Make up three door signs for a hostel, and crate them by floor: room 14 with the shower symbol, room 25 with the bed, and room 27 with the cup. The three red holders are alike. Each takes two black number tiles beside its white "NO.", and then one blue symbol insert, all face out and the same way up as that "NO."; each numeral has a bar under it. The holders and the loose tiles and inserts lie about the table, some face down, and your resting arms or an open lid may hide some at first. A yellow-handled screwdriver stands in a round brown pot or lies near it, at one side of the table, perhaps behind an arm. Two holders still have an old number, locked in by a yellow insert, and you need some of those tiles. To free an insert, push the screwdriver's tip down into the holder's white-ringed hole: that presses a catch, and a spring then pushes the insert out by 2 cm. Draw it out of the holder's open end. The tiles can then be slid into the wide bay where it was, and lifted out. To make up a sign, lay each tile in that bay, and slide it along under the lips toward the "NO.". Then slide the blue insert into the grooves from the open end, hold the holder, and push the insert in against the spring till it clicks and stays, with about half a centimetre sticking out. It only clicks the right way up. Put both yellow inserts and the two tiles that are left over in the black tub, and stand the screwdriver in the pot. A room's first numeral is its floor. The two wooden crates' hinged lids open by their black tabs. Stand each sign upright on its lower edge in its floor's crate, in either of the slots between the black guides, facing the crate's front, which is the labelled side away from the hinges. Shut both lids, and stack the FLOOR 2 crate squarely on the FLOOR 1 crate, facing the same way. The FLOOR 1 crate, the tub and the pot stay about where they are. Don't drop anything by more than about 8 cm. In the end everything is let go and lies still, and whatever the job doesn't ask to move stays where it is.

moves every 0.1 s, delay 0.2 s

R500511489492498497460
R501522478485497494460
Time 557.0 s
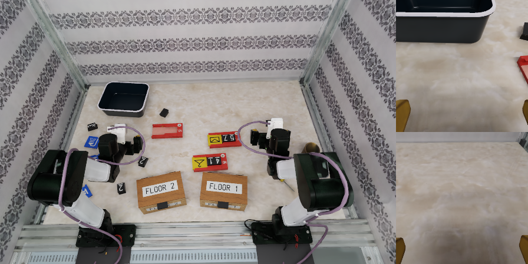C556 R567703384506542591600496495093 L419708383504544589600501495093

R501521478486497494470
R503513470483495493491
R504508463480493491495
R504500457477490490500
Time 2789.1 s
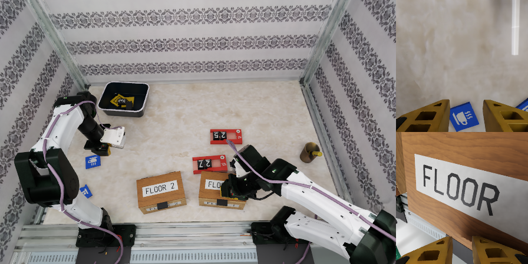C556 R517696312443582498582557501014 L413690355516599498489500401025

R497509503
R498509503
R499508503
R500507502
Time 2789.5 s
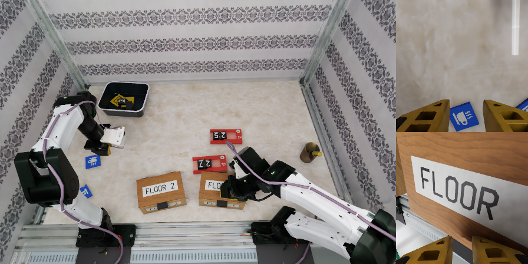C556 R517698312441581499581559502013 L413690355516599498489500401025

R501508501498502498500
R501508501498502498500
R501508501498502498500
R501508500498502498500
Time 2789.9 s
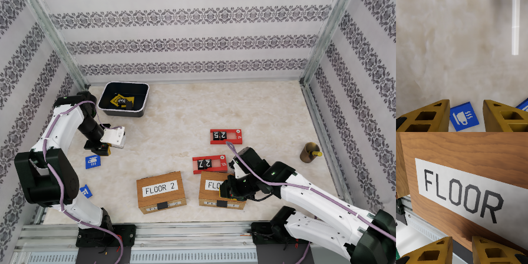C556 R516698313441580499580559502013 L413690355516599498489500401025

R502507500497502498500
R502507499498501497500
R503506499498501497500
R503505499
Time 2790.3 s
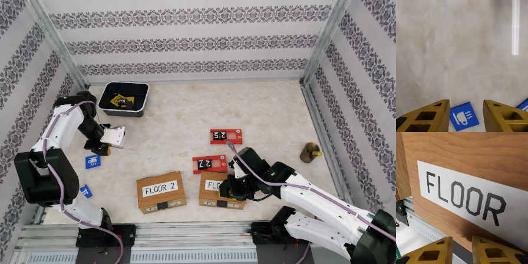C556 R516698313440580500580560501013 L413690355516599498489500401025

R503505499
R503505499
R503505499
R503505499
R503505499
R503505499
R503505499
R503505499
R503505499
R507498494497499496500 L496501503506499501540
R512490489495497493500 L492501505511497501540
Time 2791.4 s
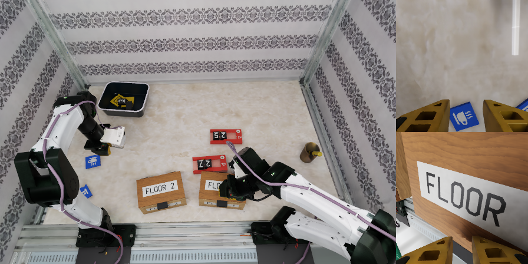C556 R516698313440580500580560501013 L413690355516599498489500401025

R512475490498491494500 L485503496514493501540
R512460492502485496500 L478503484514490501526
R507454497506484500500 L479502482513490501517
R507456509509482504500 L478503479512490501500
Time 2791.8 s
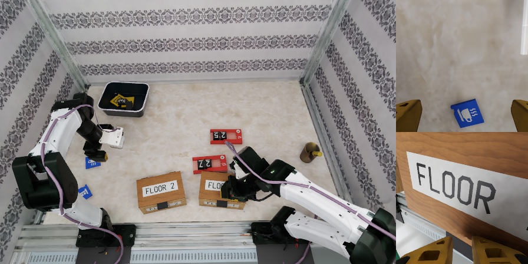C556 R518696311446584494584554503013 L409691355514599509495509401086

R508462516510480505500 L477506475510489501500
R508467519509480506500 L478507472508489500500
R507472521510477507500 L478507471507490500500
R508476522511476508500 L479508470505491499500
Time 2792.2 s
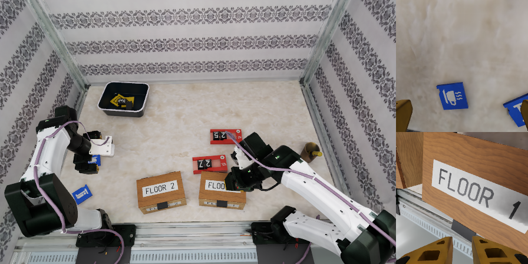C556 R522688318448585496584552517013 L401692346510598519510518402090

R508476525512476510500 L479510469504491499500
R508477527513475510540 L478510468502490498500
R509478528514475511540 L479511467501490497500
R508477526514476511540 L481511468500491496500
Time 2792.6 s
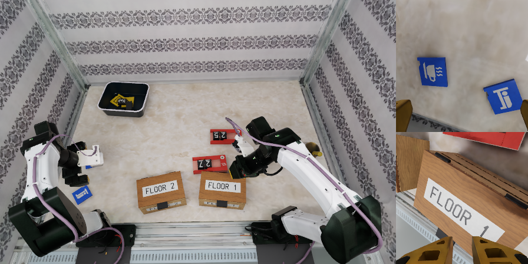C556 R527687328448585493579551535032 L391694337506597524526521406090

R509477528514476512540 L482511467498491494500
R509477530514475512532 L482511467497490493500
R507478527513478512512 L486511471496491492500
R508479528514478512500 L489517475495491489500
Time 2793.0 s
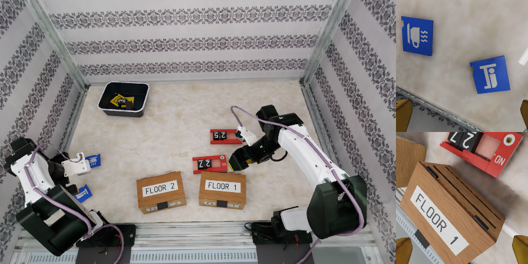C556 R532686337447584492570549552087 L382695329503597524541521411090

R509478529514478513500 L490520478495490488500
R507478527513481513500 L492518482496491489500
R508482529513481513500 L499519490497492490500
R508484529514481513500 L504521497497494490500
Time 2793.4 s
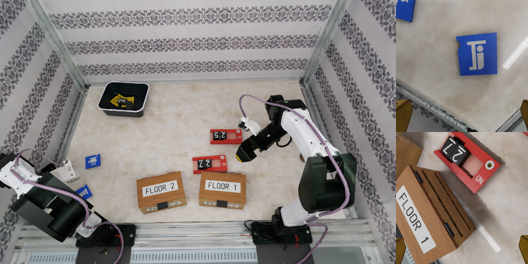C556 R538686349445583491557545569093 L374700320508598519556511418090

R507484529513484513500 L505521500498495491500
R508488531514484514500 L509522501498497492500
R508490531514484514500 L513522501499499494500
R506490529513486514500 L516520500500500495500
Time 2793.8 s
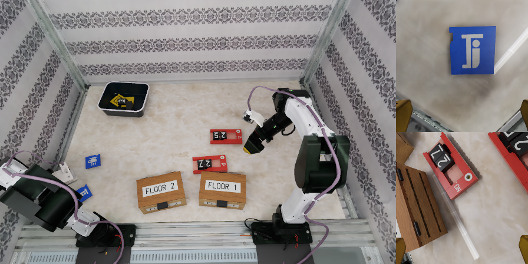C556 R543688360442581491541538583093 L373706319515598515562502422090

R507495529515486514500 L515515499500500495500
R507498530516485515500 L513510500501501496500
R506496528515487514500 L512507500501501496500
R506501531517488514500 L513506500501501496500
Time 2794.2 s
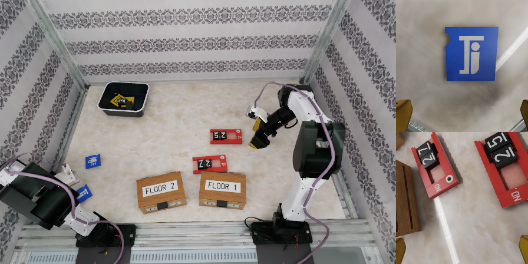C556 R547692368439579491528532590093 L374710319516598514563501422090

R506503532519488515500 L513506499500501495500
R505501532519490514500 L514506499500501495500
R505505537521491514500 L511505498500500496500
R503506539522491513500 L508503499
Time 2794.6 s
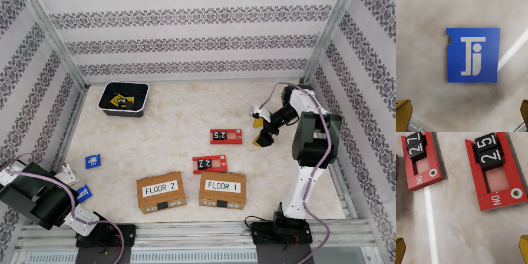C556 R551700376434575492513522597093 L375711319518597515563501422090

R502504538522492513500 L504501500
R494505530519494512500
R487503522515496511500
R483501517512497511500
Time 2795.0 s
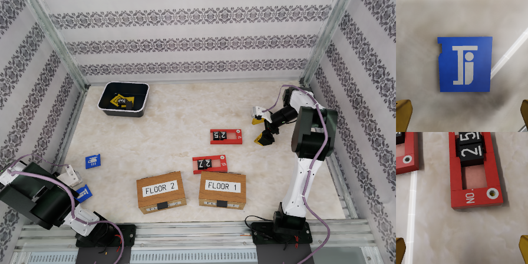C556 R553707384431572496503508600093 L377712319520597515563499422090

R482502511508497511500
R482500508506498511500
R483498504503498510500
R484496502501499509500
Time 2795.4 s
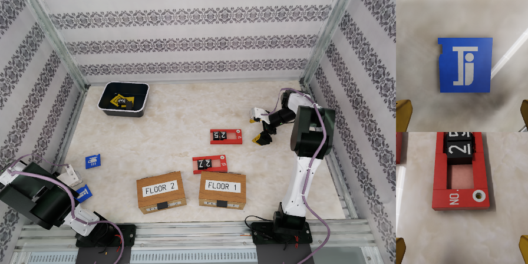C556 R551710387430571501501500600093 L377712319520597515563499422090

R484495501500500509500
R484496500499500509500
R484496499498501509500
R485494500498501509500
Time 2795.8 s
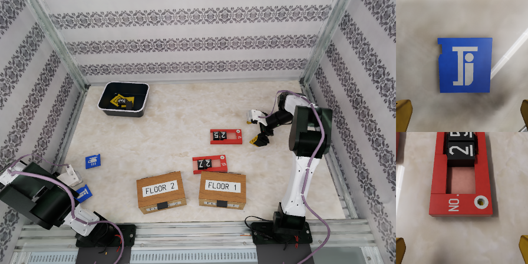C556 R549713386429571500499499600093 L377712319520597515563499422090

R486493500497502509500
R488491501498502509500
R490490502498502509500
R491490502499501509500
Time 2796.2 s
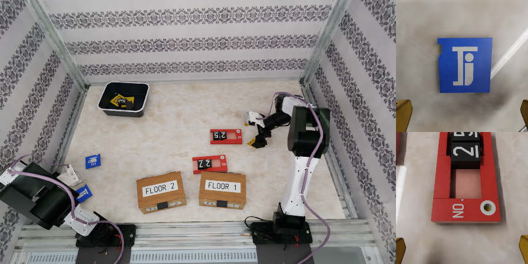C556 R547714386429571499499500600093 L377712319520597515563499422090

R491489502499501509500
R491489502499501509500
R492490502499501508500
R494491502499501507500
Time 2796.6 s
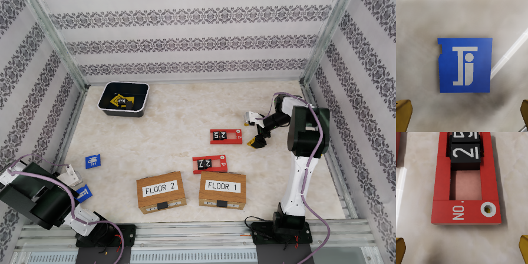C556 R546714386428569499499500600093 L377712319520597515563499422090

R496492502499501505500
R498493501
R499495500
R500497499
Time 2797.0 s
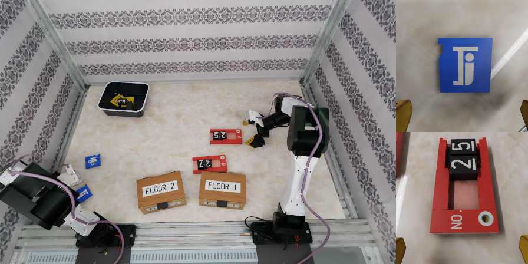C556 R545712387424565500500500600093 L377712319520597515563499422090

hold
hold
hold
hold
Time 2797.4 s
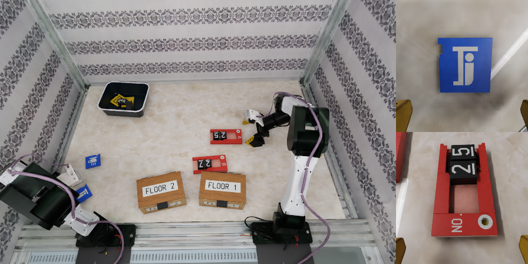C556 R544712386423564499500501600093 L377712319520597515563499422090

hold
R497504505502501499500 L498509503501500502500
R493508510503502499500 L497517506501499503500
R493509510503502499500 L496516507501499504500
R489512508503501499500 L495515507501499503500
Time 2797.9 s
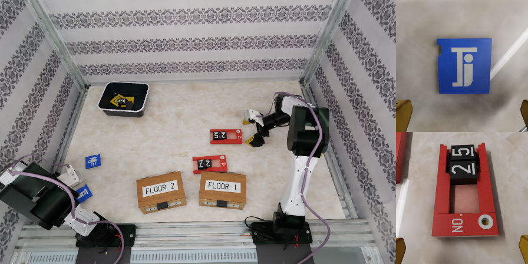C556 R544712386423564500501502600093 L377713319520597515563499422090

R488515504 L495514505
R487517501 L498515503500499500500
R488518500 L500515502
R491515501 L499512502
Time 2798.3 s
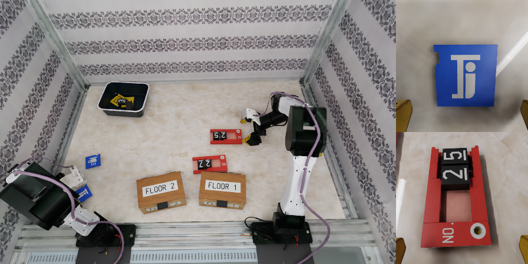C556 R541713388424565501502501600093 L378717320519597516563501422090

R493514501502500500500 L498509502
R493514499 L497506503
R492515497501499500500 L496505503
R491515496500498500500 L497504502
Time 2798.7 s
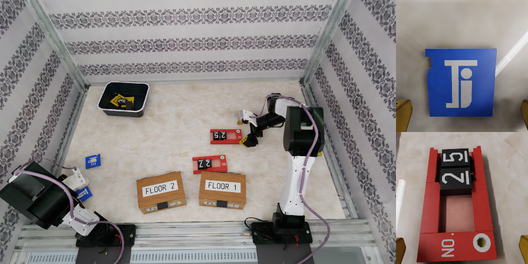C556 R539715388424565501503501600093 L379719320519597515563500422090

R493513497 L497504502
R496512498 L497504502
R498510499 L498502501
R498509500 L498501501
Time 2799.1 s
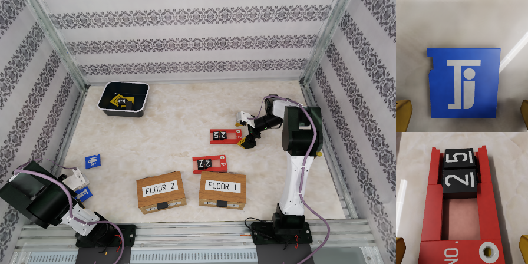C556 R537716387424565499501502600093 L379720320519597515563500422090

R498509500
R498509500
R498508499
R498506499
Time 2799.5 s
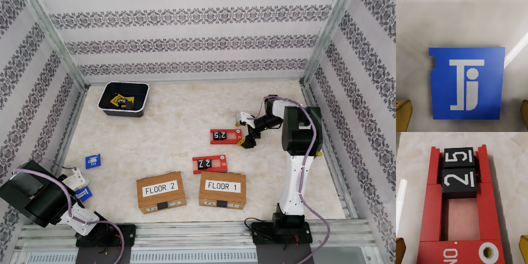C556 R537717387424565500501502600093 L378720320519597516563500422090

R499503500
hold
hold
hold
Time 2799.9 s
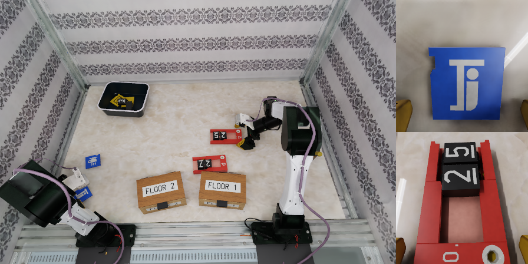C556 R536719387424565500501501600093 L378720320519597515563500422090

hold
R500499499500500500469 L500499500499500500460
R500499499500500500469 L500499500499500500460
R500499500500500500483 L500499500499500500478
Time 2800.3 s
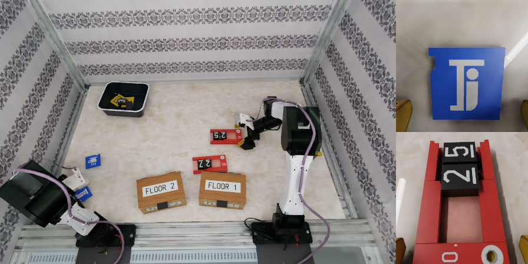C556 R536719387424565500501501600079 L378720320519597515563500422072

R501499500500500500492 L500499500500500500494
R500499500500500500492 L500499500500501500494
R500499500500500500492 L500499500500501500494
L507488495497500496504
R501500500 L515476490495500493500
L515463494495500494500
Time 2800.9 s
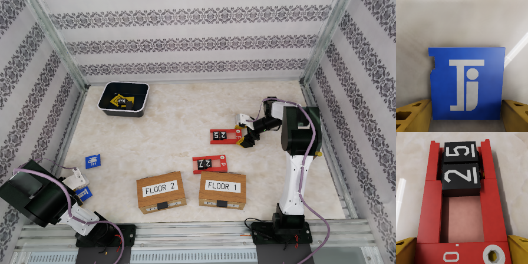C556 R536719387424565500501501600070 L378720320519597515563500423055

L514454498497500497500
L512452502498499500500
L520465510499500501500
L530479518499500501500
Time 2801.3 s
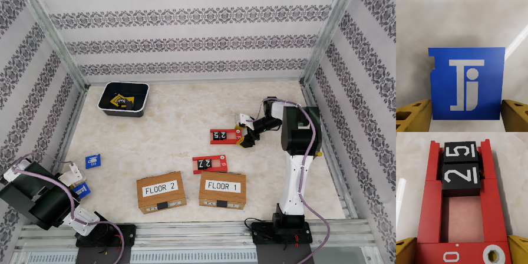C556 R536719387424565500501501600070 L380709321521597514563497422055

L535488524499500502500
L535493524500500502500
L534496524501500502500
L533498524502500502500
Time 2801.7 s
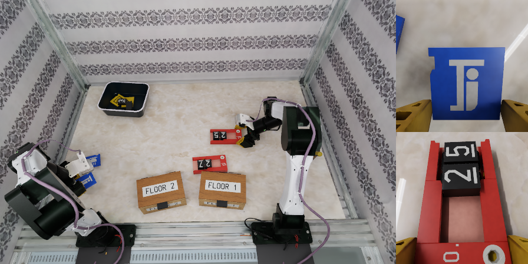C556 R536719387424565500501501600070 L389704328521597512558497419055

L523499519503499503500
L523500520503499503500
L525500522504501503500
L532501526504504503500
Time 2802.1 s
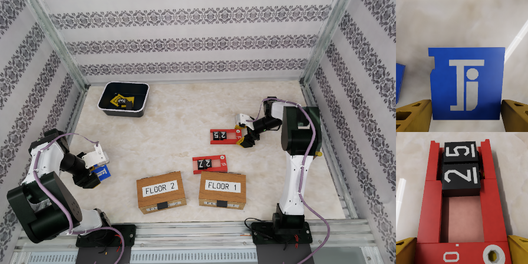C556 R536719387424565500501501600070 L400703335521597510554496416055

L523501522503502503500
L522501523503501503500
L523500527504502503500
L529498533505505503500
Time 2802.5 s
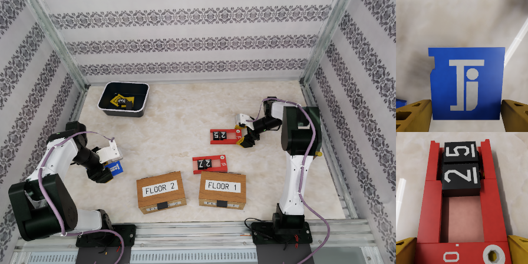C556 R536719387424565500501501600070 L412704340522597507548496412055

L521496531506503503500
L522496531506502503500
L525497531506503503500
L532497534505506502500
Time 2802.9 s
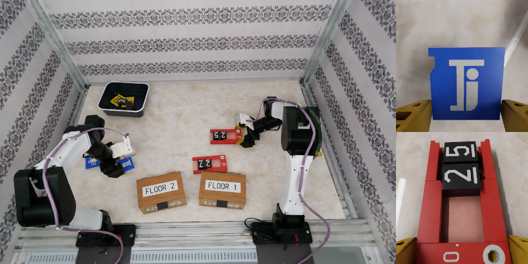C556 R536719387424565500501501600070 L421705346523597505542495409055

L523497529506504502500
L523497530506503502500
L526497530506504502500
L534497534505506501500
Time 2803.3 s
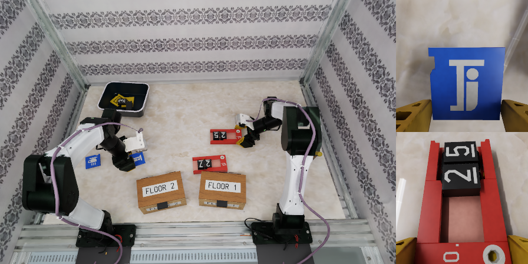C556 R536719387424565500501501600070 L431705352522597503535495406055

L525497529505504501500
L525497528505504501500
L528497528505505501500
L536498531504507501500
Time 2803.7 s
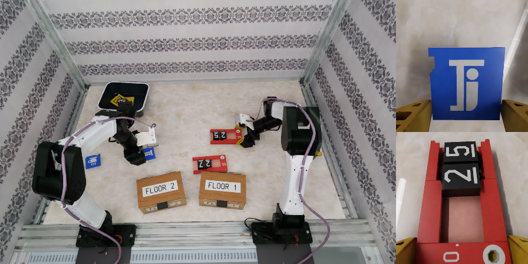C556 R536719387424565500501501600070 L441705359522597502528495404055

L526498524504505501500
L524498522503504501500
L526499522502505501500
L535499527502507501500
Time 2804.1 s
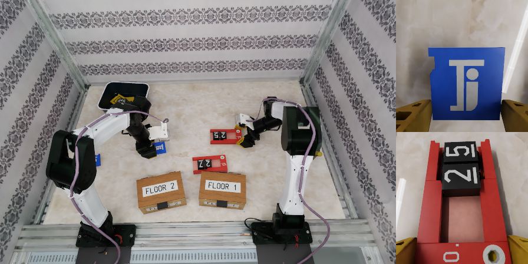C556 R536719387424565500501501600070 L450706365523597501521496402055

L539500527501508501500
L537500524500507502500
L535500522499507502500
L534501522500507501500
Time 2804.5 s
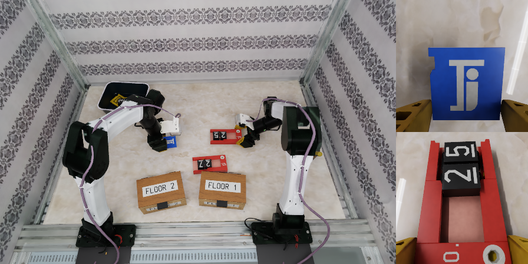C556 R536719387424565500501501600070 L462706373523597500514497401055

L534502521500506501500
L534503521500507500500
L526502517500505500500
L525508512501505500500
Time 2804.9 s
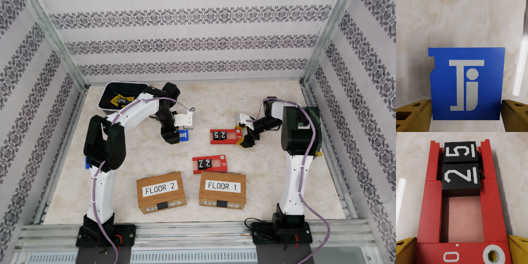C556 R536719387424565500501501600070 L474706382524597499506497400055

L522512508501505500500
L524515508501505500500
L523514509502504499500
L519512508502504499500
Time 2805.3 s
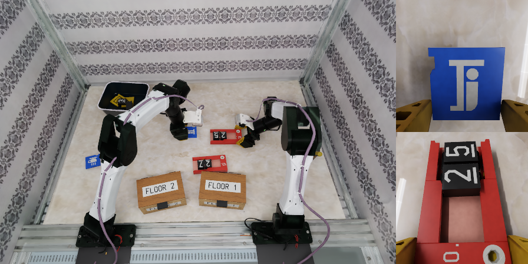C556 R536719387424565500501501600070 L484709386524597499501498400055

L513507508502503499500
L512506507502502499500
L510507505
L510509502
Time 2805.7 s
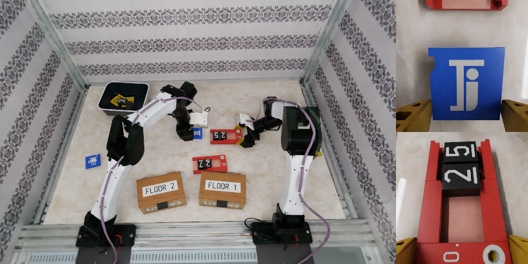C556 R536719387424565500501501600070 L488712388525597499499499400055

L510510502
L510509503
L510508505
L509506507503500499500
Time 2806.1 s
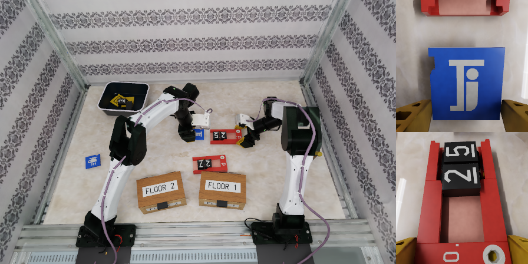C556 R536719387424565500501501600070 L490714387524597497498497400055

L508504508503500498500
L507502508504500498500
L507501509504500498500
L507501509504500498500
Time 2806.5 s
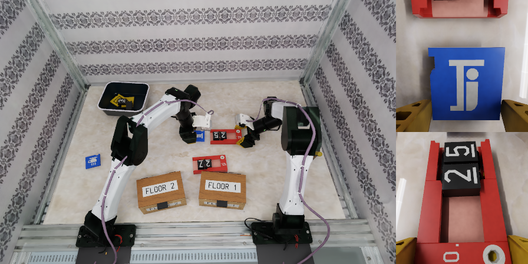C556 R536719387424565500501501600070 L490716386523597496498496400055

L506501508503500498500
L506501507503500498500
L504501506
L503501503
L501501501
